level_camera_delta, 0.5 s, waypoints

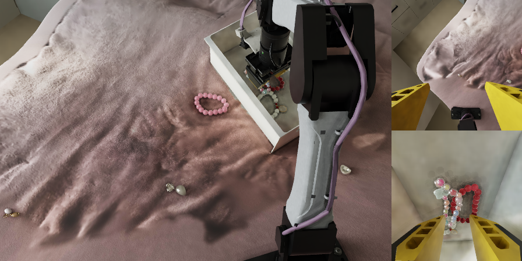R 184 646 626, 10 98 18, 85 -18 50, 41. L -375 385 308, -16 87 46, 96 2 29, 94. Camera 706, 1 81 59, 100 -1 0

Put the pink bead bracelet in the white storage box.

R490420463493506498501 L500500500
